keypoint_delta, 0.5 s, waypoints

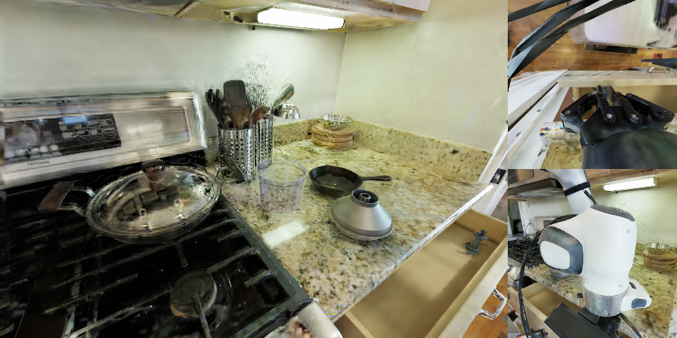R 684 369 401, -8 100 -5, -86 -9 -50, 21. Camera 355, 0 46 89, 100 1 0

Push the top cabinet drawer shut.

R532554478451497502461487506
